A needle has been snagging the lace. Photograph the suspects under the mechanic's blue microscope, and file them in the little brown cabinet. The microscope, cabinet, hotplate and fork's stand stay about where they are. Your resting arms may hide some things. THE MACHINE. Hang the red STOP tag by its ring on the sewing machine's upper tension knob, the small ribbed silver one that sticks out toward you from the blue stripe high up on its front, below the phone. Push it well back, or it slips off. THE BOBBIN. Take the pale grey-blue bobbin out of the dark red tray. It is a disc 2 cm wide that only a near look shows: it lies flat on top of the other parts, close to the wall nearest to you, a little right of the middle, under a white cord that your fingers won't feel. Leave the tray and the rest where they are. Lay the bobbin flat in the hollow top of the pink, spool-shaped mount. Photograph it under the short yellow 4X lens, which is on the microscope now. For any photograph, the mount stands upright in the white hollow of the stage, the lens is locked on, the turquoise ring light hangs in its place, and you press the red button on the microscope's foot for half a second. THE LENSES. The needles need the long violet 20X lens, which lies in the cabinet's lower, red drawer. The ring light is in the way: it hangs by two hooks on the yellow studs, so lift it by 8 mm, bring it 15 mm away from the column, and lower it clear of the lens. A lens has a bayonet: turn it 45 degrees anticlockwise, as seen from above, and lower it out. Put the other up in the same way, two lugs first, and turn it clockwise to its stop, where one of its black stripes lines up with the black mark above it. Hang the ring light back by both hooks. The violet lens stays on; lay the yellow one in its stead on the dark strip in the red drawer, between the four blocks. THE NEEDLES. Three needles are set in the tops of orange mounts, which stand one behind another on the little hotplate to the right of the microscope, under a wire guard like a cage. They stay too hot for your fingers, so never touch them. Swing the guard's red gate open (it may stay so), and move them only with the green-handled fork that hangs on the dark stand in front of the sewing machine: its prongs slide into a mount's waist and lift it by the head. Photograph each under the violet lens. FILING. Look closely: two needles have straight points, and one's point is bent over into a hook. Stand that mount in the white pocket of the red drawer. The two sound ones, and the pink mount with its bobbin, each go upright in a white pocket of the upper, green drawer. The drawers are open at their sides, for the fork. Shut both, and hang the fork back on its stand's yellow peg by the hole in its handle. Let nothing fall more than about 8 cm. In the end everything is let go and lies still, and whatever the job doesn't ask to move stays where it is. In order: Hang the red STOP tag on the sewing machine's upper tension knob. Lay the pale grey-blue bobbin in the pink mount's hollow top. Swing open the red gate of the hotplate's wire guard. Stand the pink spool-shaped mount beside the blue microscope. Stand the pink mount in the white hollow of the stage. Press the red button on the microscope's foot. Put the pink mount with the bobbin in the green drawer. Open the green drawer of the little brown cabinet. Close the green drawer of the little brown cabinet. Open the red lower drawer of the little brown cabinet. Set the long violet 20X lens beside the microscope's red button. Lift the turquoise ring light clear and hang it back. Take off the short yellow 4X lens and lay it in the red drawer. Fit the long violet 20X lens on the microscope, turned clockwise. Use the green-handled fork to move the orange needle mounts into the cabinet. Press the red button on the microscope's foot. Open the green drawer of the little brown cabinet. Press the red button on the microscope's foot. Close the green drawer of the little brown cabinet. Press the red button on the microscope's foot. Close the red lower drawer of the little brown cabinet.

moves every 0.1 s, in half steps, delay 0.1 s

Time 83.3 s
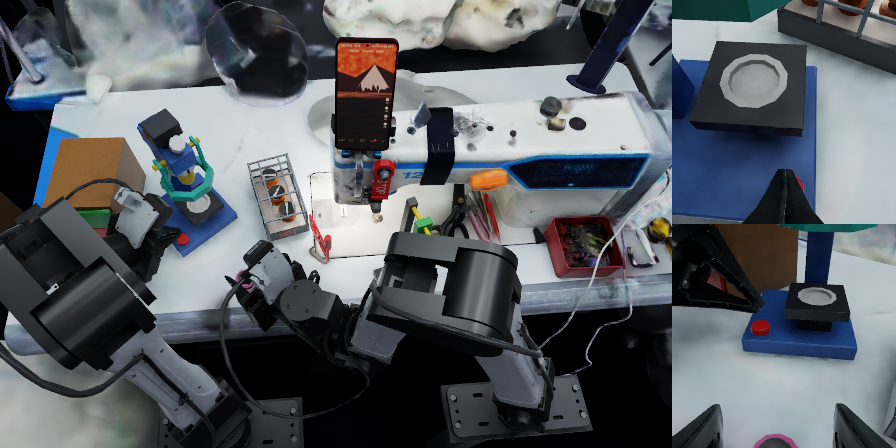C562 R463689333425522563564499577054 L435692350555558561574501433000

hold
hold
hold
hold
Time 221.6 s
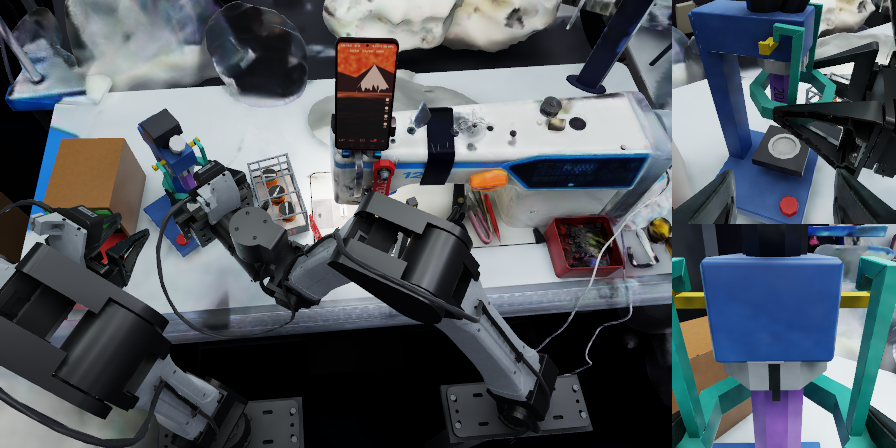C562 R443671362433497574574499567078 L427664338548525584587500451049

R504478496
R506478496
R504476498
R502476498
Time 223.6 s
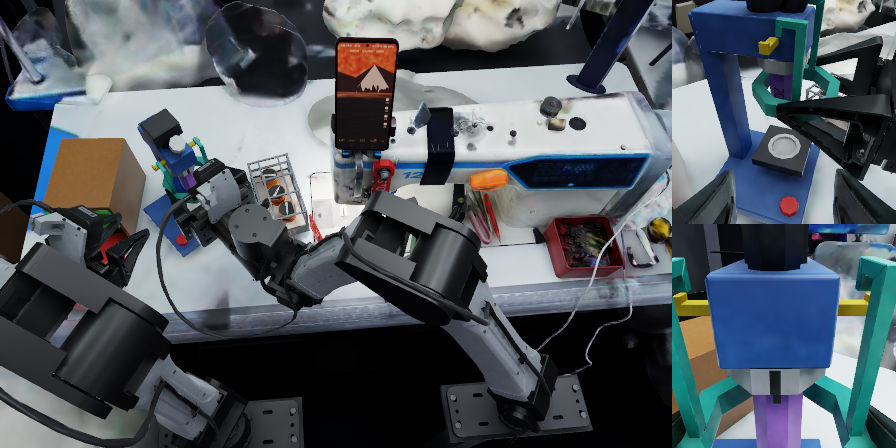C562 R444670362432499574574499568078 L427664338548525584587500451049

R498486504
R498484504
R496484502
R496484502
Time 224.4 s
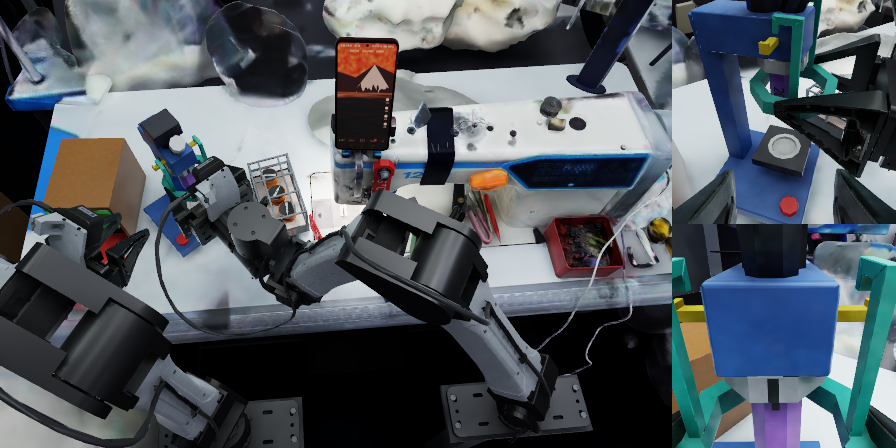C562 R444669362432499574574499568078 L427664338548525584587500451049

hold
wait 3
R498500502
R496500504498500498500
R496502504
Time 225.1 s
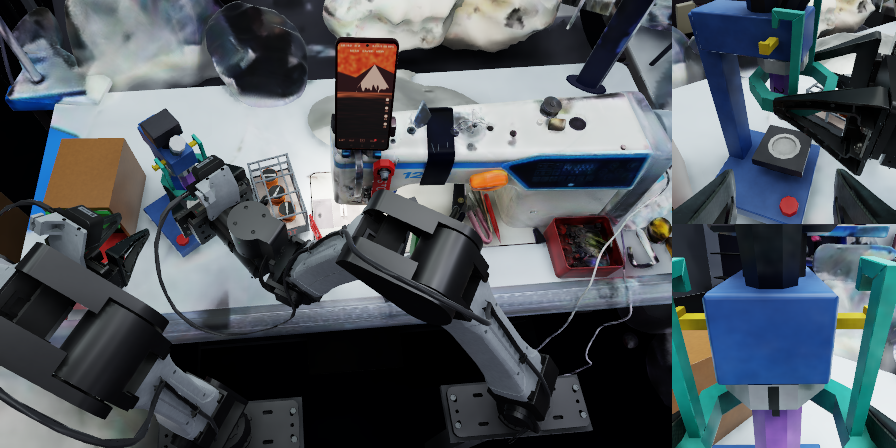C562 R443668362432499574574499568078 L427664338548525584587500451049

R498504504
R500506502
R502506502
R500504502
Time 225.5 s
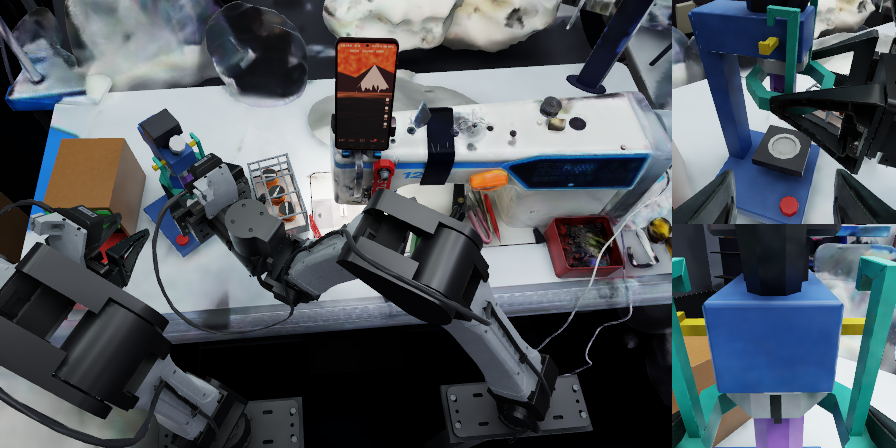C562 R443668363432499574574499568078 L427664338548525584587500451049

hold
hold
hold
hold
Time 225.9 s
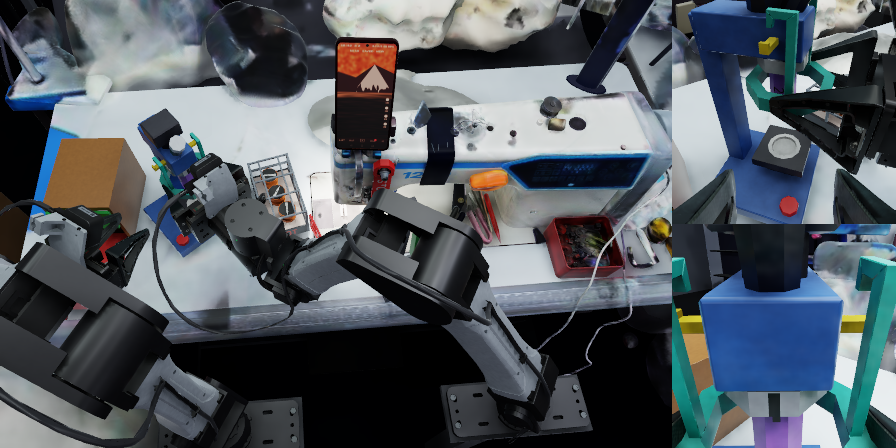C562 R443669363432500574574499568078 L427664338548525584587500451049

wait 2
R498500502
R496500504498500498500
R498502504
R498504502
R500504500
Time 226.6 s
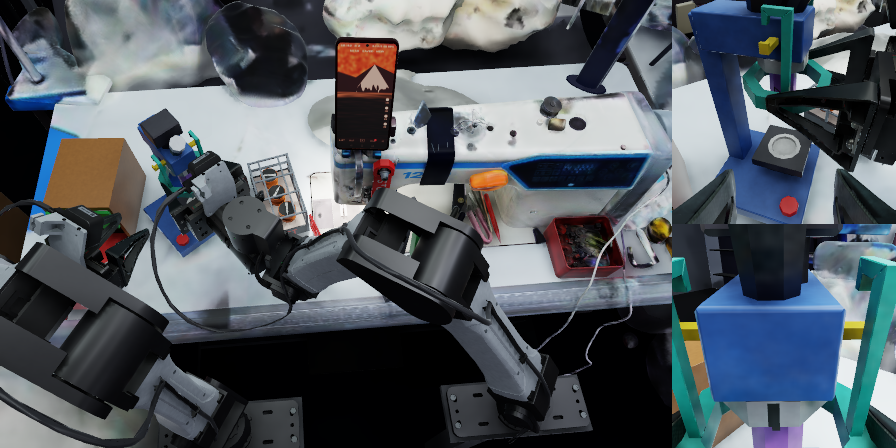C562 R442668363433501574574499567078 L427664338548525584587500451049

hold
hold
hold
hold
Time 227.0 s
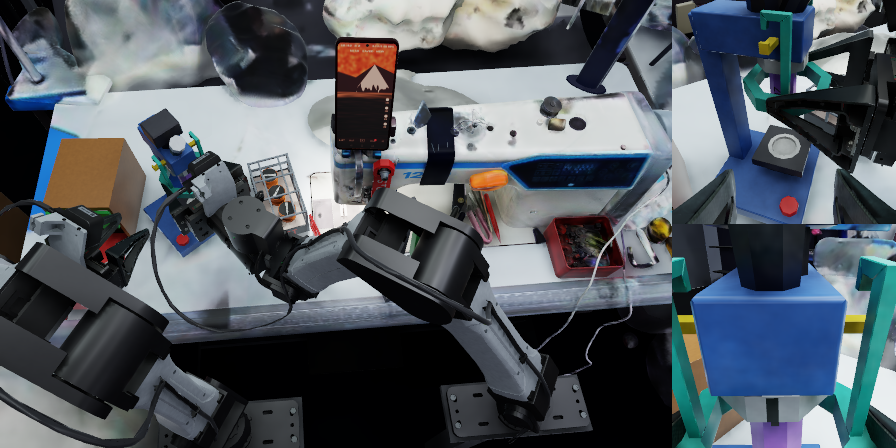C562 R442669363433502574574499567078 L427664338548525584587500451050

hold
R498500502498500500500
R496500504498500498500
R496500502
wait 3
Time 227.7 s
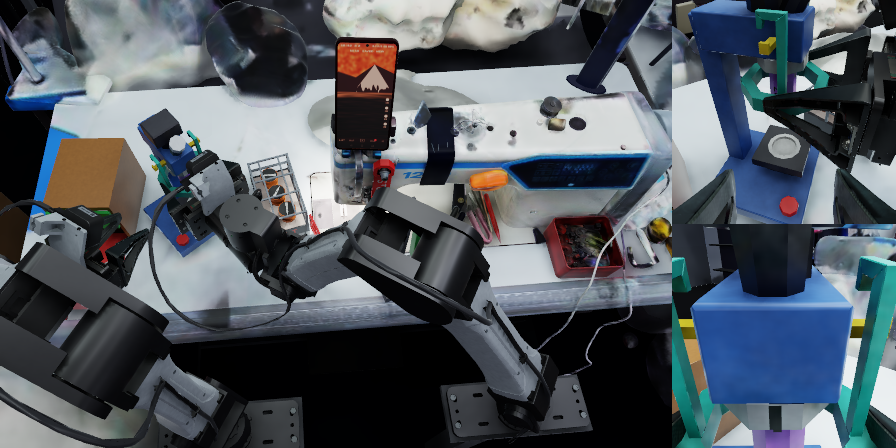C562 R442669364432502574574499568078 L427664338548525584587500451050

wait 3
R500500502
R498500504498500498500
R498500504
hold
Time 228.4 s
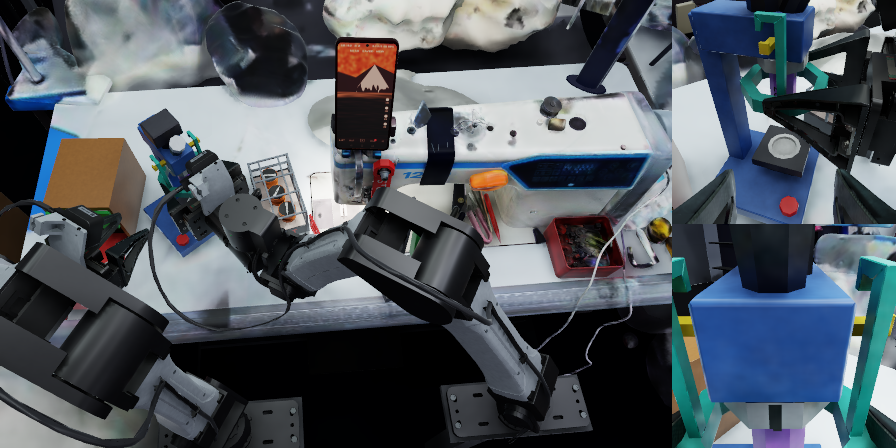C562 R442669364433503574574499568078 L427664338548525584587500451050

hold
hold
hold
hold
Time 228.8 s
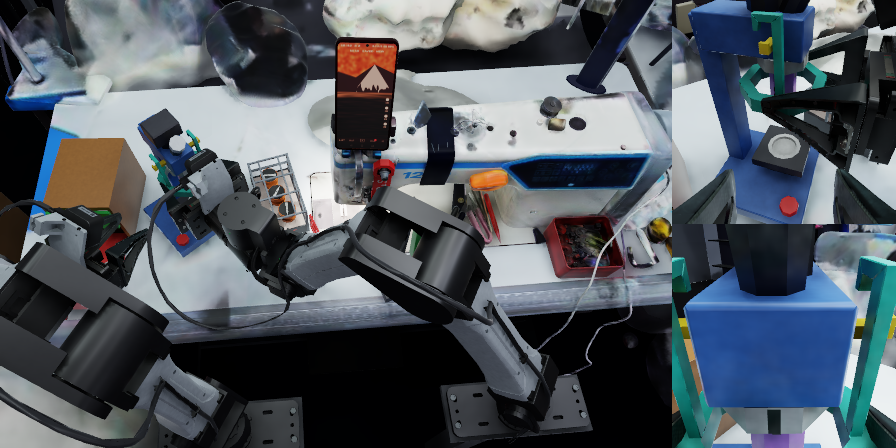C562 R442669364432504574574499568078 L427664338548525584587500451050

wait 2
R500502500500500502500
R500504500
R500510500
R500514502502500504500
R500522502500500502500
R500530502
R498534500
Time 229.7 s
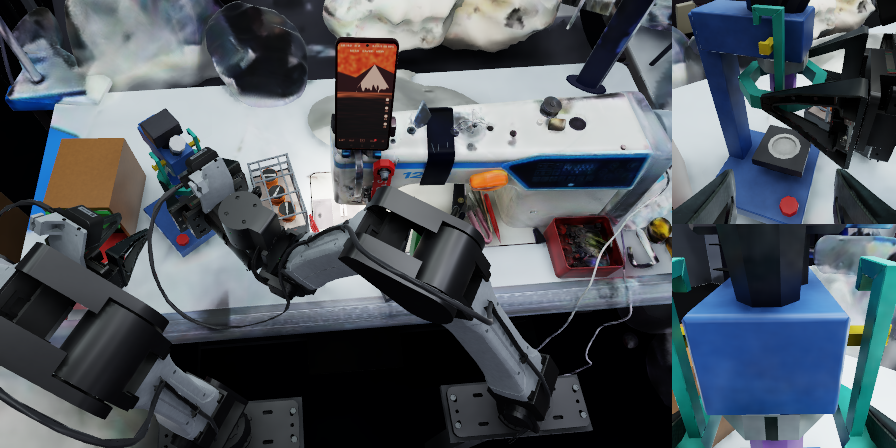C562 R442668364432502574574500568078 L427664338548525584587500451050

R498536500
R498538500
R498540500
R498540500
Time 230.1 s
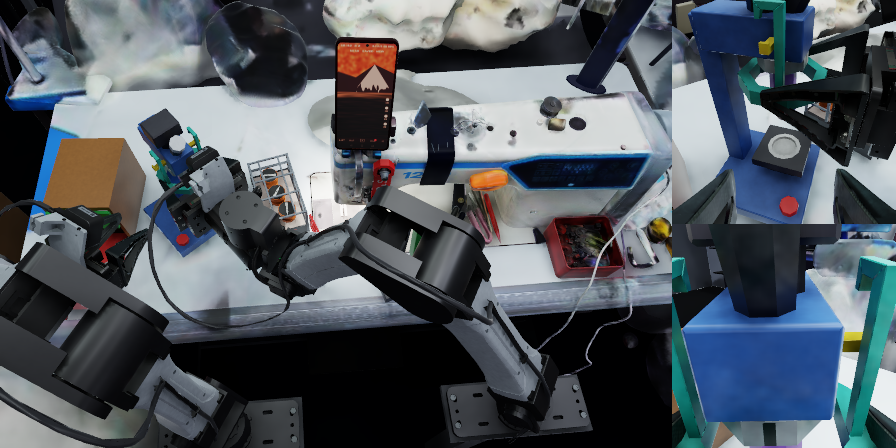C562 R442668364432502574574501568078 L427664338548525584587500451050

R498536500
R500522498
R500508498
R500504498
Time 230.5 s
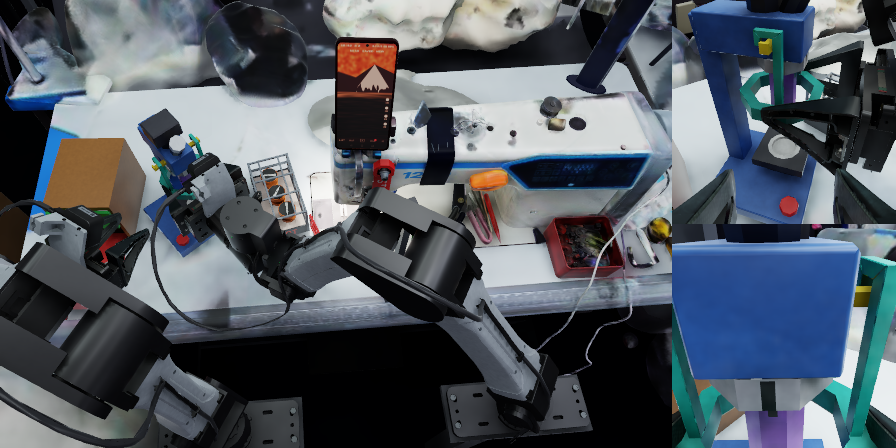C562 R442672365432503574574500568078 L427664338548525584587500451050

R500504498
R500504498
R500504498
R500504498
R500504498
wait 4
R500504498
R500506498
R500506498
R502504500
hold
R502504500
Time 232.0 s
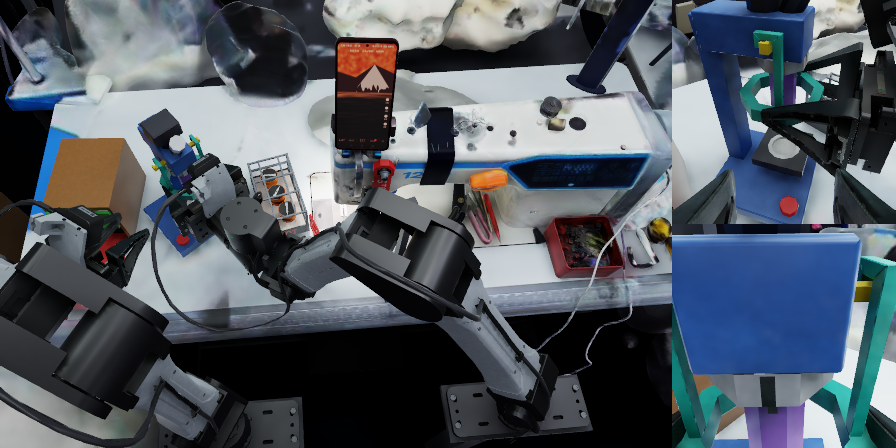C562 R442672365432503574574500568078 L427664338548525584587500451050

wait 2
R500502500500500498521
R500502500500500498521
R500500500500500498513
hold
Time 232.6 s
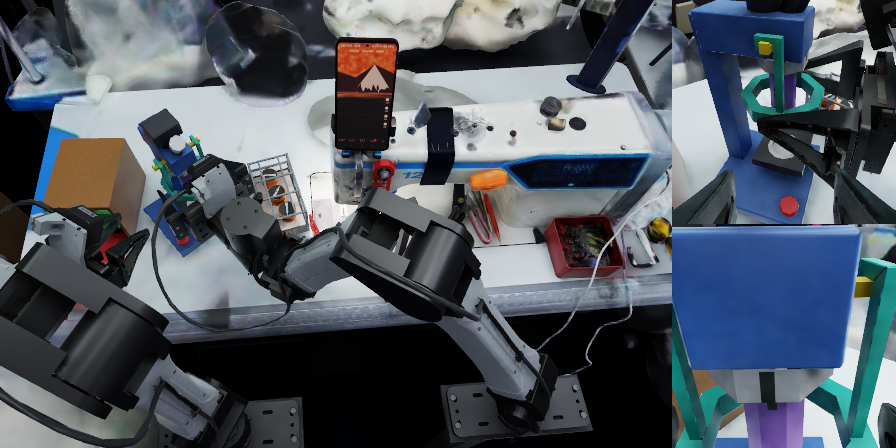C562 R442673364433503574574500568097 L427664338548525584587500451050

hold
hold
hold
hold
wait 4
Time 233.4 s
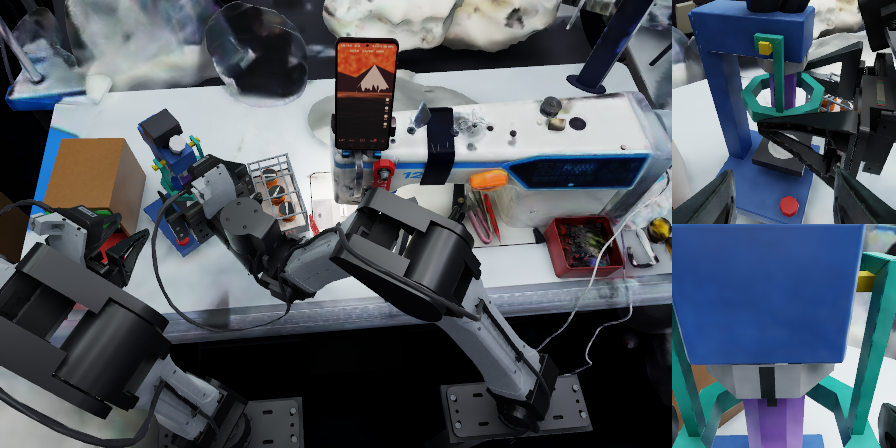C562 R442673364433504574574500568097 L427664338548525584587500451050

hold
R500496500
R511478482504502506500 L494520504488498507495
R524460467505502512500 L490540508475496515495
R547468444504504510500 L496562504457490524490
R561462429504504510500 L502574498444486531490
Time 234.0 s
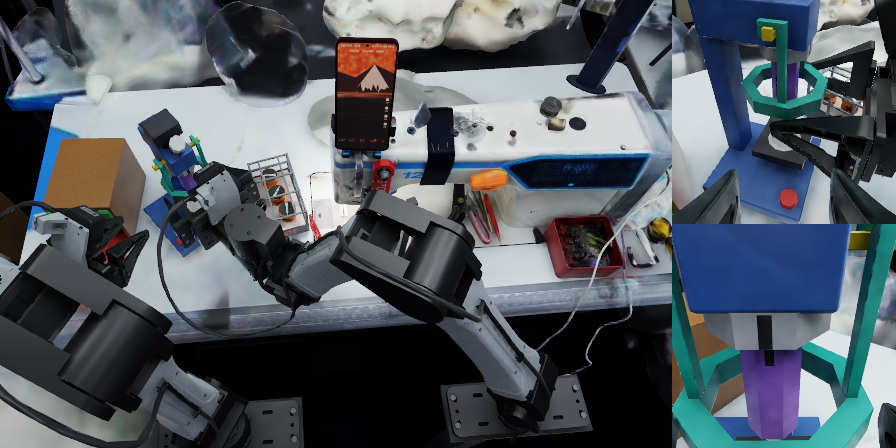C562 R445677360433507574574498567097 L428668338546533583588498452042

R576472426498504502500 L514572495444488531490
R586488428490504494500 L518568493448488532490
R603498433479506481500 L512552495461490524490
R619508434469508469500 L506538496473492521490
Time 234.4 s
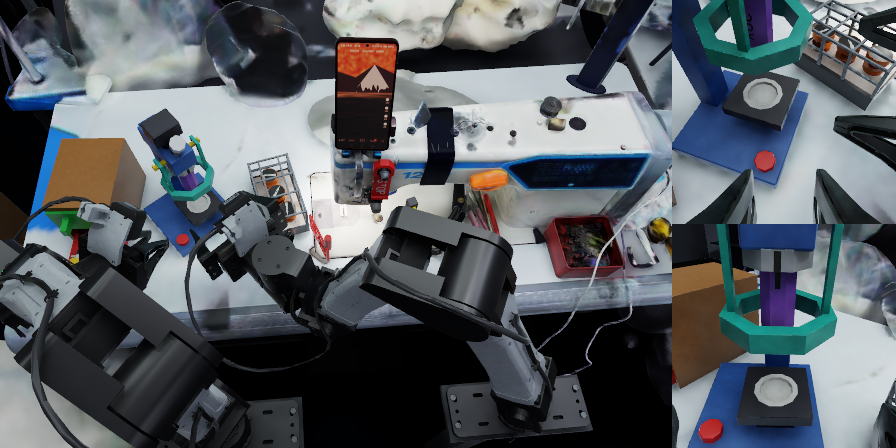C562 R457677349433514573573496568097 L435675337541554573588497453029

R636504428464510462500 L488520501483492517490
R648506425462510458500 L484514503491494514490
R642500427462510460500 L482508503495494512490
R635498432464510462500 L484504503498496510492
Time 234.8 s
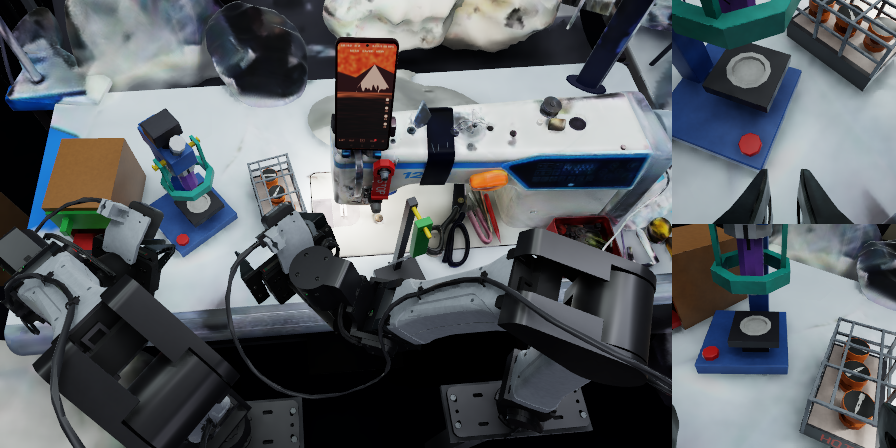C562 R477671337438533571574495567097 L436679337538562569589496455014

R627506434462510460500 L486504503500498510494
R629518434460510458500 L488502503500498510495
R631518438456512456500 L490502504500498508495
R631502444454516458500 L494500502
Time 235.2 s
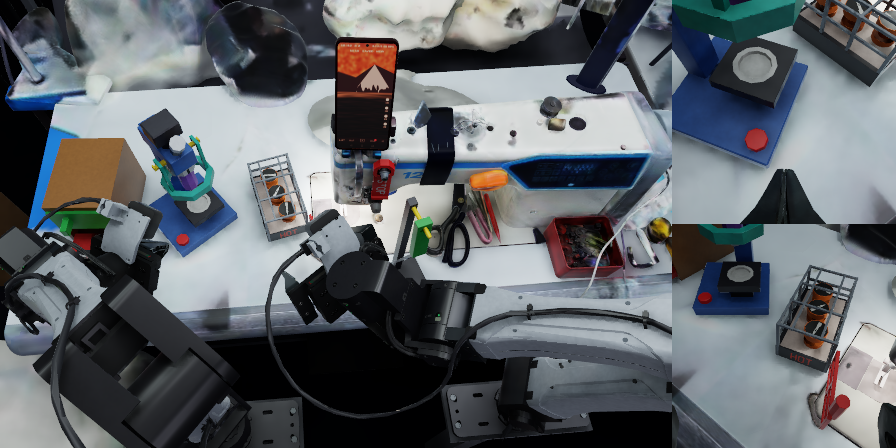C562 R494666328445551566575496566097 L435679337535564569590498456000

R633492440448516455500
R637492434444518453500
R642488427436516449495
R648482421432516447495 L502500500500500500505
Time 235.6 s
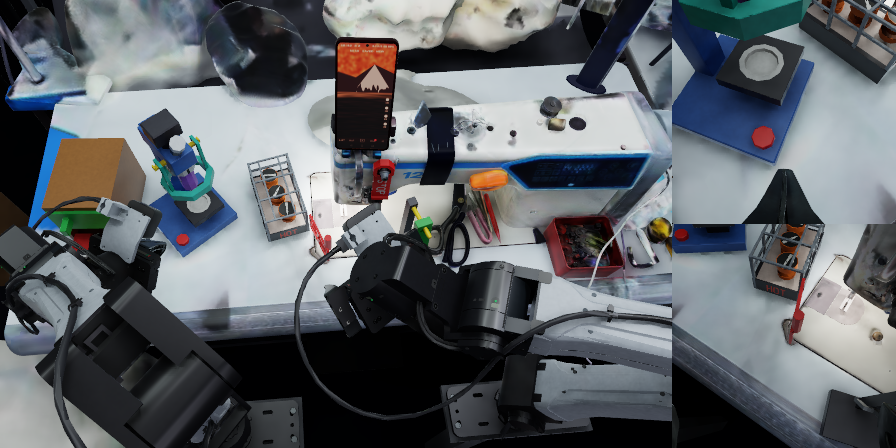C562 R510661320459573555578497562097 L434679337534564569590500456000

R629468434432518455490
R609462443434516463490
R585476486441526469490
R565488521449532474490
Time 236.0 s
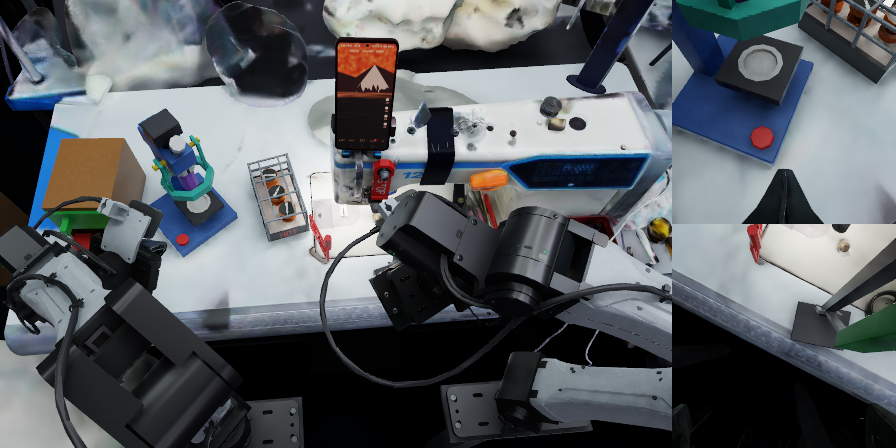C562 R525653316477591535585501553084 L435679337534564569590500456000

R548506534459528476490
R533514530469520482490
R520508507481508489490
R512498497488502495490
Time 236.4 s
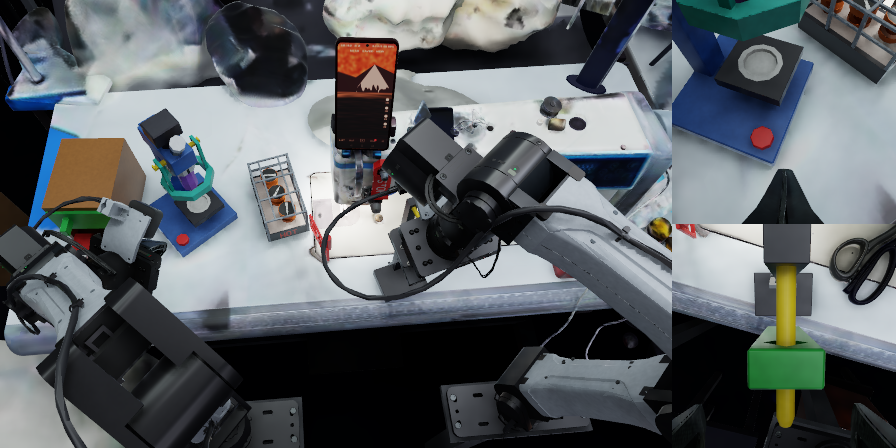C562 R531654323493598518593499537069 L435679337534564569590500456000

R506492490494498498490
R506492492496500500492
R506492494496500498495
R506492494
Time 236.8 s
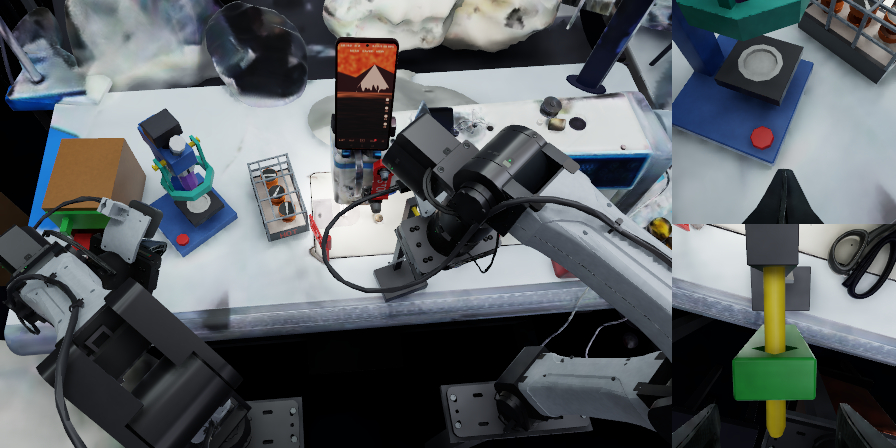C562 R532654323494599516593500537056 L435679337534564569590500456000

R504494496
R504498496
hold
hold
